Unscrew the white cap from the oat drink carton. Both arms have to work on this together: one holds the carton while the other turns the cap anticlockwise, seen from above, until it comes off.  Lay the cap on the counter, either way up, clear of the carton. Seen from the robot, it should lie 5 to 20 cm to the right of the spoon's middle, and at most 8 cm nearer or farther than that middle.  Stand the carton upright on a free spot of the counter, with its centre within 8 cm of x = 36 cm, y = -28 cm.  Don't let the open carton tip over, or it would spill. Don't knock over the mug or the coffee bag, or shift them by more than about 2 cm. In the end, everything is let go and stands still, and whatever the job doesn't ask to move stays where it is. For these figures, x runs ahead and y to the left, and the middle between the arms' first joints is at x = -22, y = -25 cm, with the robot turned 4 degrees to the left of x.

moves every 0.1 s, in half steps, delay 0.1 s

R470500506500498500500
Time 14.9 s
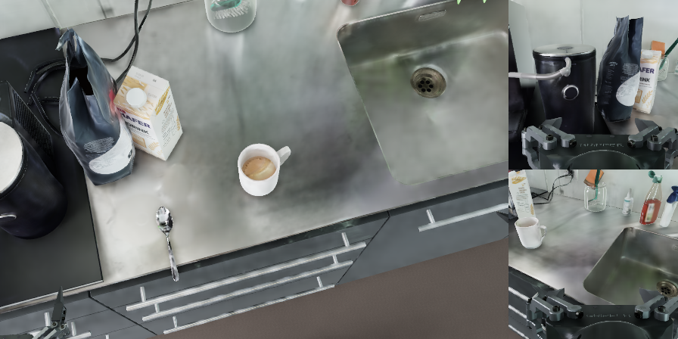C568 R601709327443556560571498570102e652676194 L409710288495528596600501505102e446717136

R442500515500496502500
R422498515502492502500e522474535
R449498509e518458522
R450504505
R440502513500496500500
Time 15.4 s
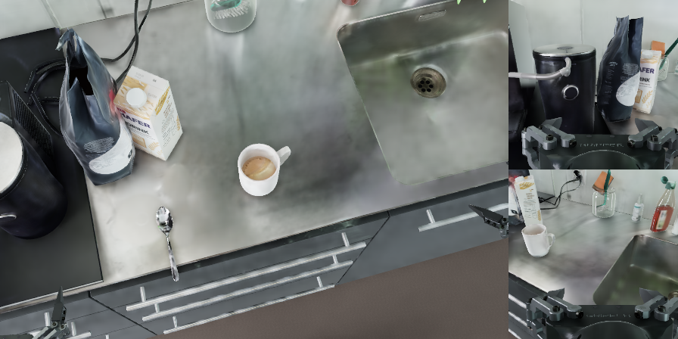C568 R589708331441555559570498571102e655672200 L409710288495528596600501505102e446717136

R420500513502492502500e523474551
R449500509e517464536
R450504505498494500495
R440502515500494500495
R424500516500492500500
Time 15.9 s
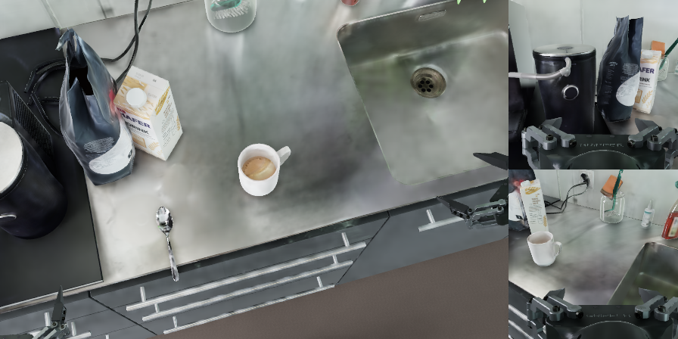C568 R573708335438554557567499574099e659667210 L409710288495528596600501505102e446717136

R450500507e512474543
R450498507502496502500e510472545
R442504513502496500500
R424502512500492502500
R450500507
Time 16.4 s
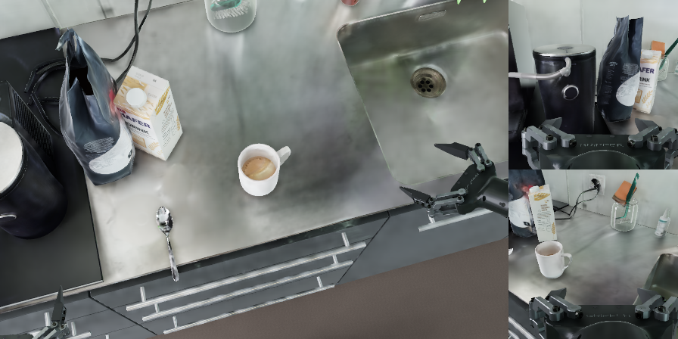C568 R558708338435553555564499577098e662664225 L409710288495528596600501505102e446717136

R451500509500496500500
R440500515500496500500
R422500511502492500500
R452500507
R452500507500496502500
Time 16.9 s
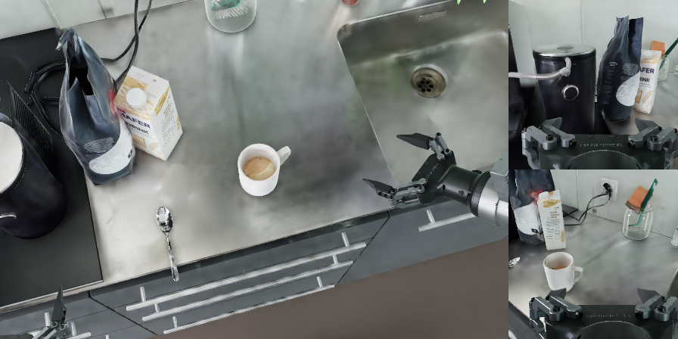C568 R545708341433552552561499579098e662663241 L409710288495528596600501505102e446717136

R438500515500496502500
R424500516502492502500
R453500511
R455502512500496500494
R442502517500498500494
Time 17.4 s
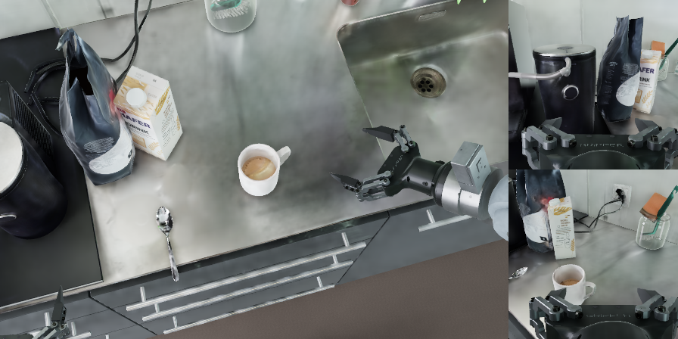C568 R531708344430551550558500581097e659661257 L409710288495528596600501505102e446717136

R428500517502494500500
R453502509
R455502512500496502500
R442502515
R428502517500496500500
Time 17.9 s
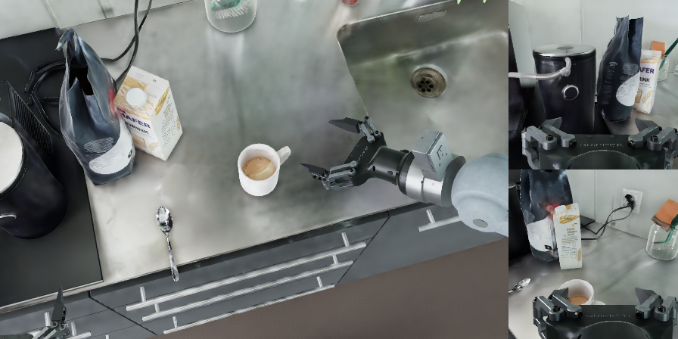C568 R516707348428549549556500583092e653658273 L409710288495528596600501505102e446717136

R453502509
R455500514502496500500
R441500519502496502500
R425500518502494502500
R455500512
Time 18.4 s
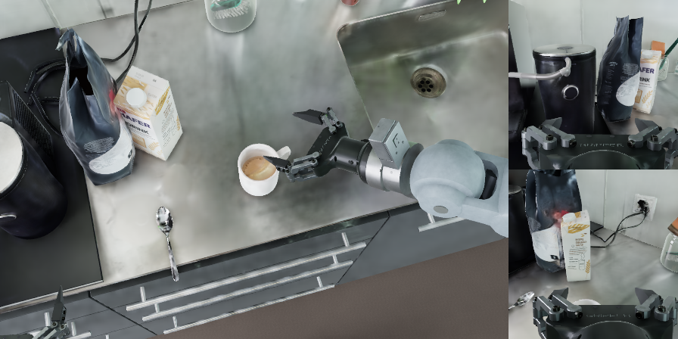C568 R501707351425548546552500585092e643657288 L409710288495528596600501505102e446717136

R455500512500496500500
R442500517500496502500
R427498520
R455500514500498500500e461486535
R453500513502496500494e459486533
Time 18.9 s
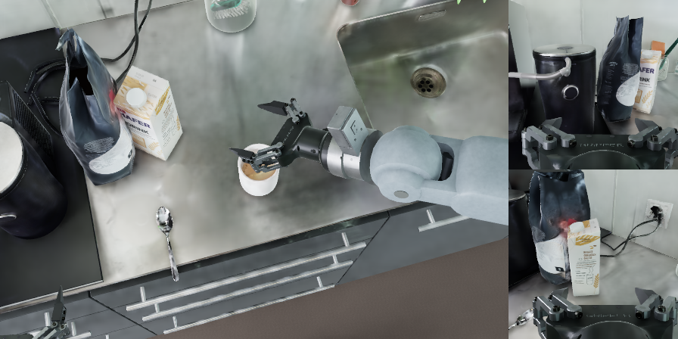C568 R488707354423548543549500587092e632656300 L409710288495528596600501505102e446717136

R441500519502496502494
R431500517502494502500
R455500514
R463500511
R463500511500498502500
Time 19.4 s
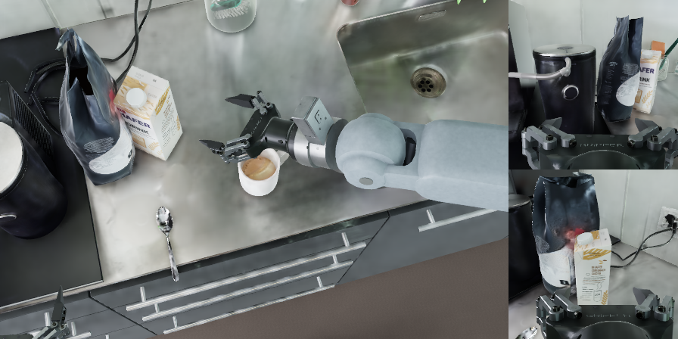C568 R475707358422546542547500588087e621654307 L409710288495528596600501505102e446717136

R464500509
R474500509e473488515
R478500506e477486512
R482500507
R486500508500498500500
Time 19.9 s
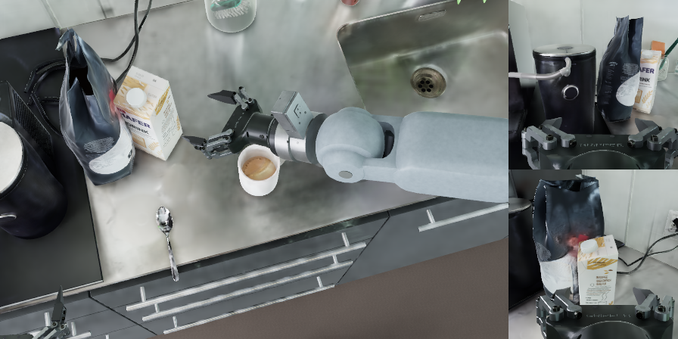C568 R468707359421546540546500589087e615653311 L409710288495528596600501505102e446717136

R489498506
R491500506
R487500502
R489500502
R491500504
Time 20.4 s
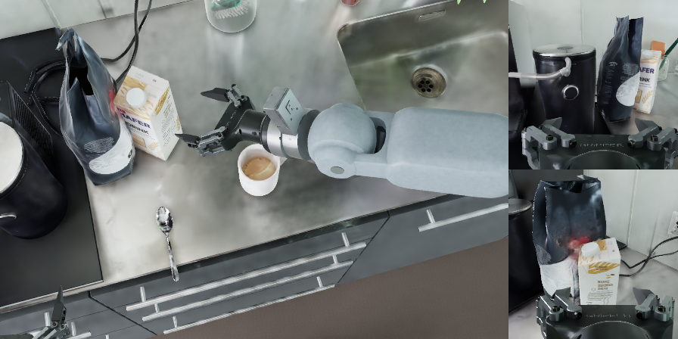C568 R466707360420546539545500590087e612653312 L409710288495528596600501505102e446717136

R495500503
hold
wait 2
R478514510500498500500
R456530518
R444538524
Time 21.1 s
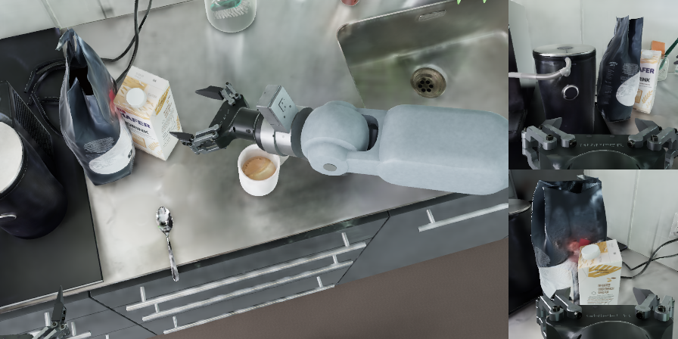C568 R461709362420545539544500590087e608654314 L409710288495528596600501505102e446717136

R444540526
R450534525
R457530522e444496516
R475518515e464486509
R481512513
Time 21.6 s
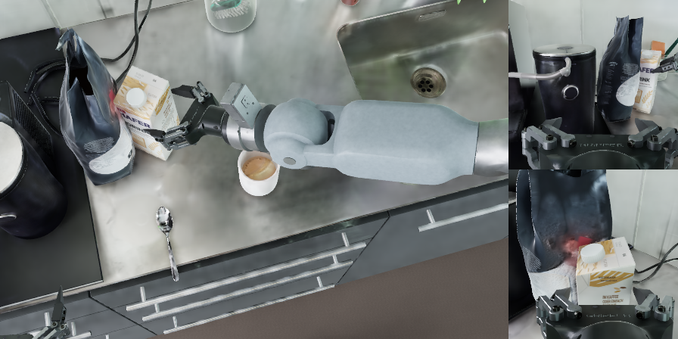C568 R449717367420546539544501590087e595656318 L409710288495528596600501505102e446717136

R479510514
R484510507500498500462
R496506501500498500462
R502502502502500500472
R500502498500500500480
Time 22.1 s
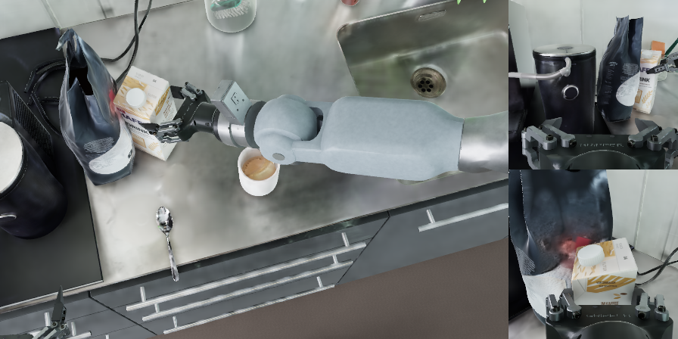C568 R447718369420545539543500590070e591655319 L409710288495528596600501505102e446717136

R500502498500500500480
R500502498500500500481
R500492500
R500482500
R507466497e507468497
R511450498e513462494
R504452503
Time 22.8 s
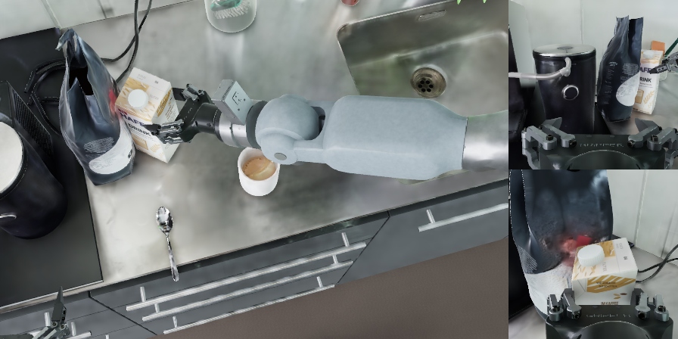C568 R449717367421548538543501590068e592653319 L409710288495528596600501505102e446717136

R497462507
R493474505
R493474505
R493474505
R493474505
R493476505
R495484503
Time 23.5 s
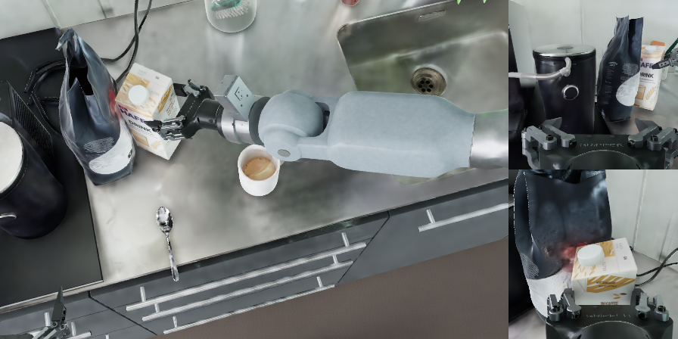C568 R449713368420546538543500590068e593651318 L409710288495528596600501505102e446717136

R500492502
hold
hold
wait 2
R528500493500496500490
R558500487500492500490
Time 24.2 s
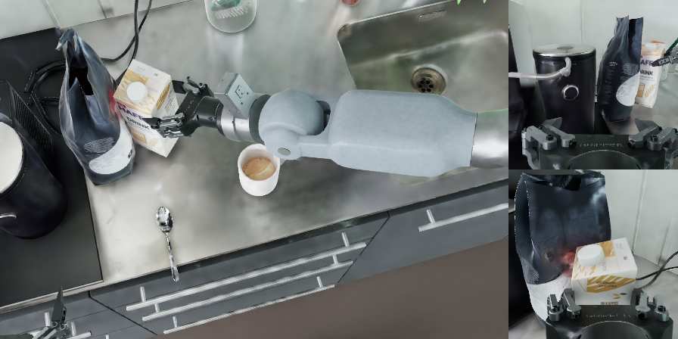C568 R450711367419545537542500591068e596650318 L409710288495528596600501505102e446716135

R552504494 Le478466479
R554508492500496498490 Le470456474
R561504481500492498490 L500504498
R551506489
R552506494498496500490 Le474458479
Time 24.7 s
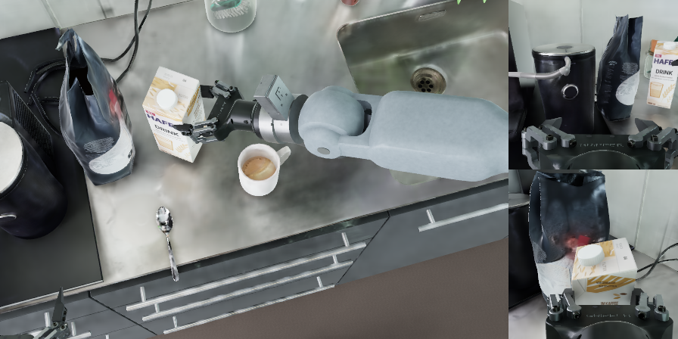C568 R464711365418545534538500593068e608649313 L410711288495528596600501505102e443712133

R561506481498492500490 Le466446473
R553508492 L502506498
R535518497500498498490
R523526488 Le474460485
R520538494 Le471452482
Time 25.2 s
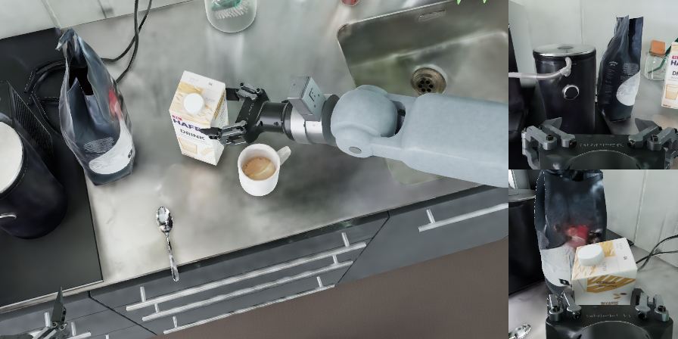C568 R474712362416545530533499594068e616649310 L409710288495527596600501505102e440707130

R511544498
R503532496
R502522498
R502512500498500500518 Le480468490
R502510500498500500518 Le481472492
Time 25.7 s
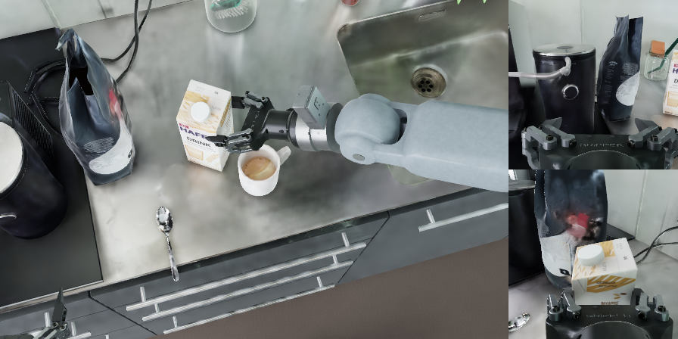C568 R475717362416545530533499594071e617651310 L409710288495528596600501505102e437702129

R502512498498500500515
R507526493
R507530493495500495500
R507524495
R503512496
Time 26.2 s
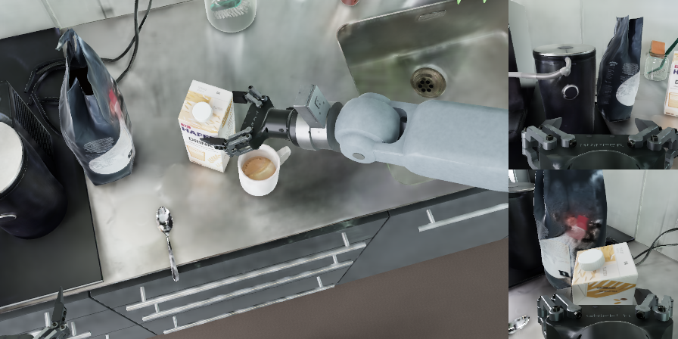C568 R474717362416545529533500594085e616650310 L410711288495528596600501505102e435700128

R503480496493500482500 L521500520500504500500
R502448498490500468500 L543500541498508500500
R491434504497498483500 L537498532498508500500
R493436505497500483500 L537498532500506500500e451480521
R506448501488500467500 L545502543500508500500e437476533
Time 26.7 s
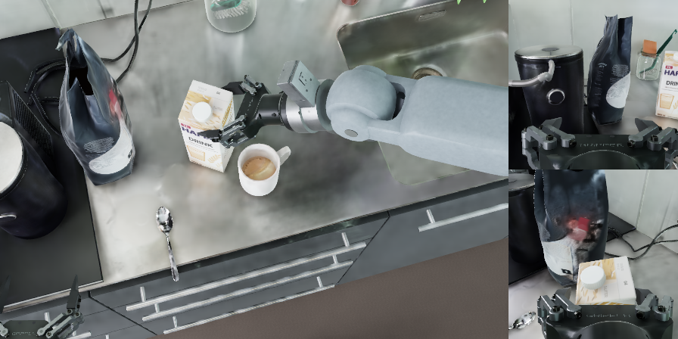C568 R476712361426563525533502594085e612640310 L416710295498528596600501502102e427699133

R493438505498498481500 L539504530498508500500
R492444509499498484500 L535500531498506500496
R503464496492498470500e433404489 L545500541498508500500
R491454502498498481500e440404482 L537498530500508500500e451476531
R500474510508490481495 L535500529500506500500e446468536
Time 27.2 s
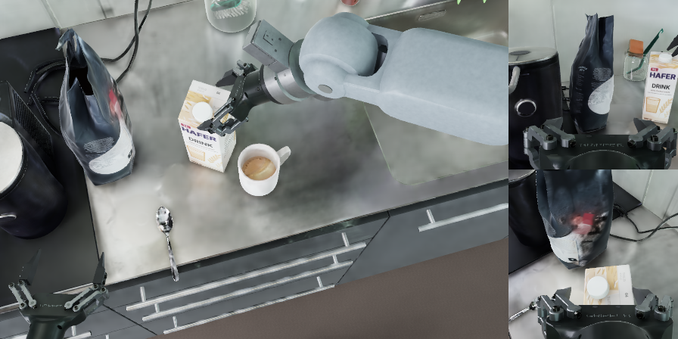C568 R474698360440577520531499595085e600624309 L426710304505529596600501494099e414696142

R507500503507480473495 L545506541498508500500
R498492502505486483500e445440481 L533502529498506500500
R499488506507488483493 L529502530498506502500
R507496503509482475494 L543502543498508500500
R498492502505486483500e441452476 L531500530500506500500
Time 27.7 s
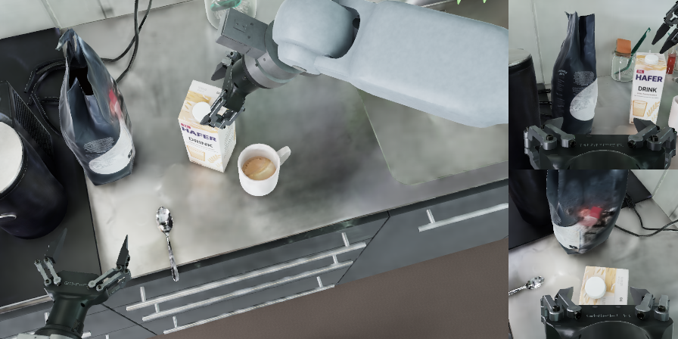C568 R475698359454587515514490599077e587611305 L437710313511530595599500488098e402689153

R497492504505486483494e433448469 L531504530498506502495
R505496505509480475495 L543504543498508502495e451464576
R500492502507486483500 L529500530
R498492502507488483494e440470472 L527504530498504500500
R502496500507480475495e423470467 L541502542498508500500
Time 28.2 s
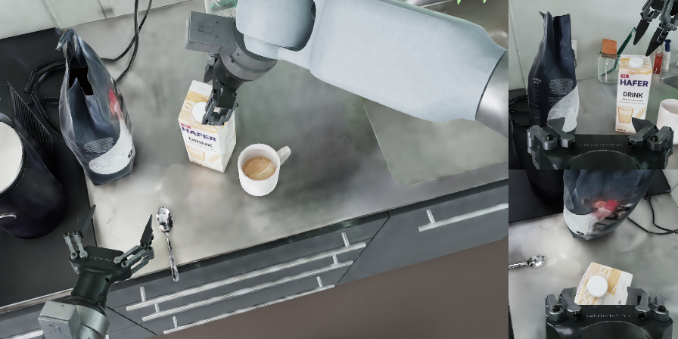C568 R475698359466593514499485599070e571603299 L445711321516532593599501483094e394687168

R498492502507486483500 L530498532500506500500
R499492506507488483494 L530500534500504498500
R502496500507480475494 L543502543498508500500
R493494497505486485500 L532500533e499520549
R496494501507486485494 L528498534500504500495e494510550
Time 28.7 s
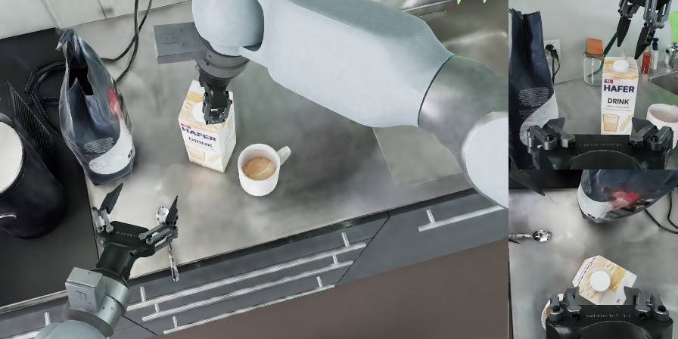C568 R475697357481597514480482596062e558600295 L455711330522533592597500477094e396700181

R502494500507480475495 L541502542498506502495
R493494495505486483500 L533500531
R487496493502488490494 L525500529500504498500e496500542
R498498498505484483494 L530504532500506500500e495494548
R491498492503486484500 L530502532498506500500
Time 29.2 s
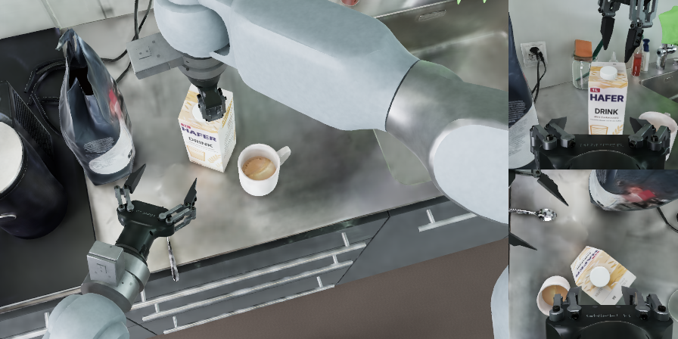C568 R476696358497598519463481591054e552603296 L464711338527533591596500472090e396703192

R488500489499492494500 L517502520
R491500494501494496495 L513502517500502500500e493486525
R498498498502492492495 L517504518500504500500e488478528
R495500493500492492500 L513502517
R495500495501494494500 L510502514
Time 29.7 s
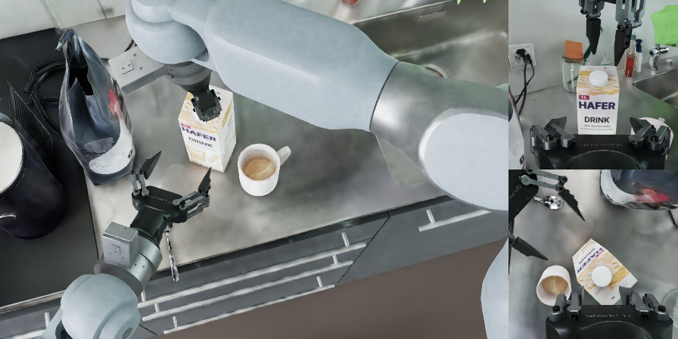C568 R476695357504598521455483587048e551608300 L468711342529534590595500469090e395701200

R495500495501496496500 L510502512498502500500
R497500495501496496500 L508502510e488476518
R497500495 L506500509e484468517
R496500497498498498500 L502502509
R500500500501496496500 L504502509500502502500
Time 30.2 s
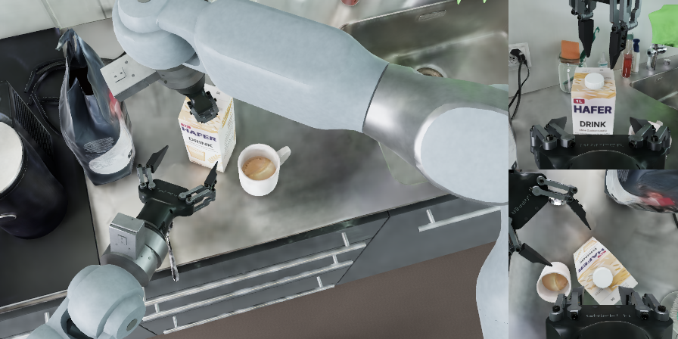C568 R475695357507597522451484586048e550611302 L471711344530534589595500468090e394698204

R497502495501496496500 L506502509
L503500505e494486509
R497500495 Le493484505
hold
hold
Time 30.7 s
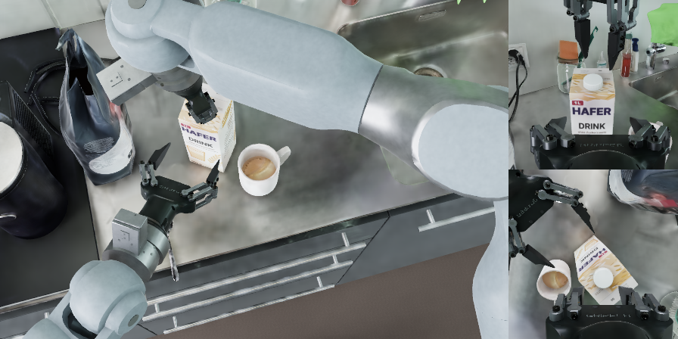C568 R475695356508597522449484585048e550613303 L472711345531534589594500467090e394697206

hold
hold
hold
L503510525
L505518548500504500500
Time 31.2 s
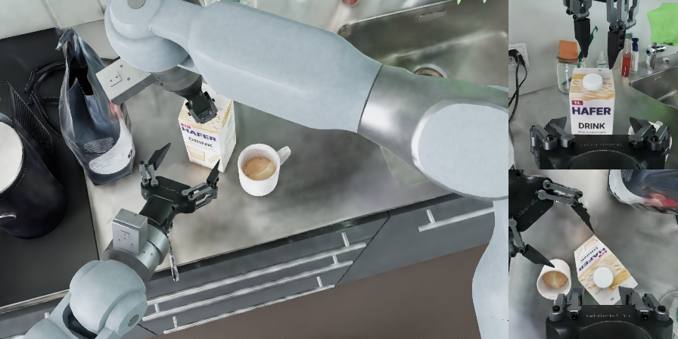C568 R475695356508597522449485585048e550613303 L472711347531534589594500467090e394697208

L509522557
L502520553
L507516540e505492538
L506514532e500484531
L507510526
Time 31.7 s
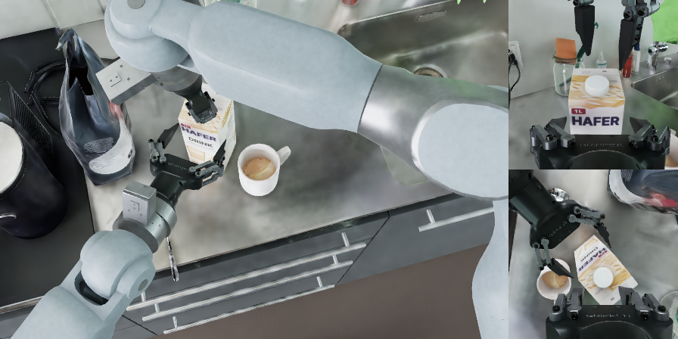C568 R475695356508597523449485585048e550613303 L474715358532534588594500465090e397699217

L510510522
L506508520
L504504513
L504504511e496484511
L506504511e495482515
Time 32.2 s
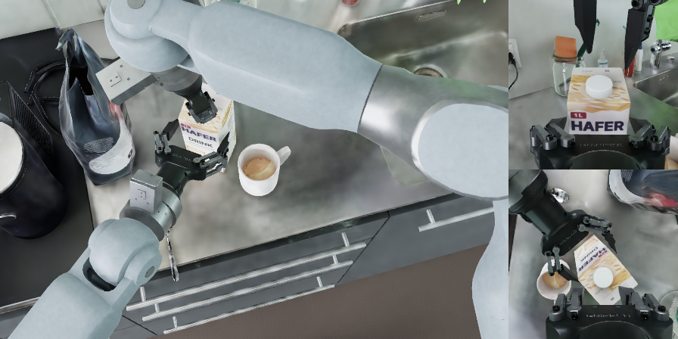C568 R475695356508597523449485585048e550613303 L476717362533534588594500465090e398699221

L502506513
L502506513
L504502509500502500460
L503500505500502500460
L502500502500500500471
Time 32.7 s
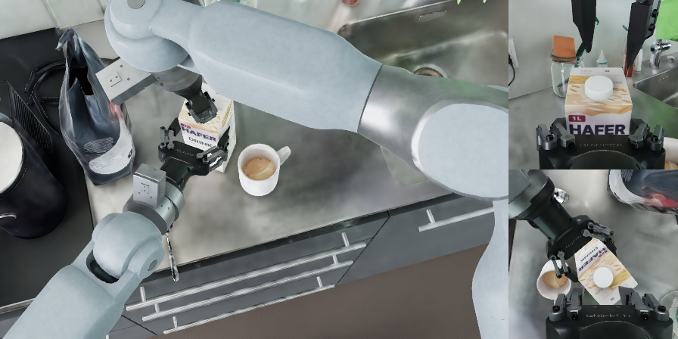C568 R475695356508597523449485585048e550613303 L476718364533535588594500465073e398697224

L502500500500500500477
L502500500500500500478
L502500500500500500478
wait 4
R497508504500500500494
R497516506500500500494
R495520503
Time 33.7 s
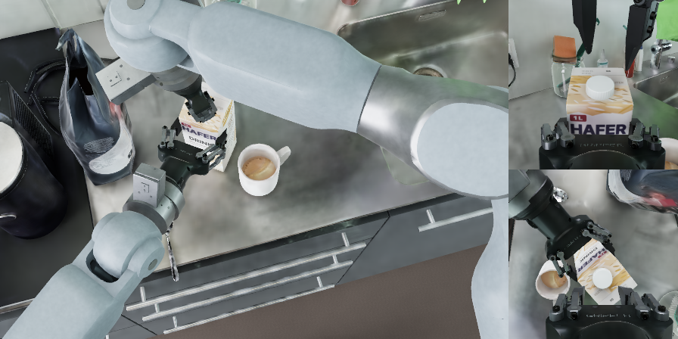C568 R475697357508597522449485585044e550614304 L476718365533535588594500465071e398697224

R495518507
R493518507
R495514503
R498514502
R501516504
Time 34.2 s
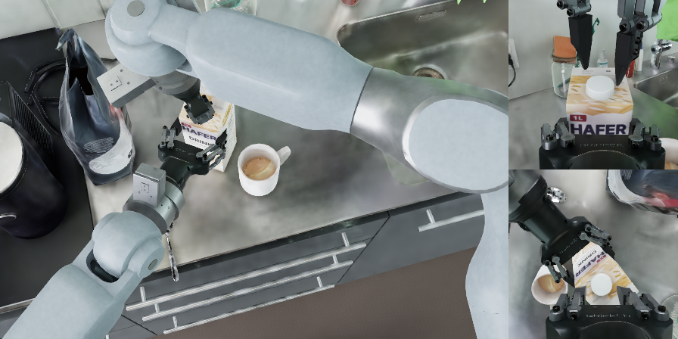C568 R474701358508597522449485585043e549618306 L476718365533535588594500465071e398697224

R501520506
R503522505
R503518505
R504510503500500500477
R502502502500500500477
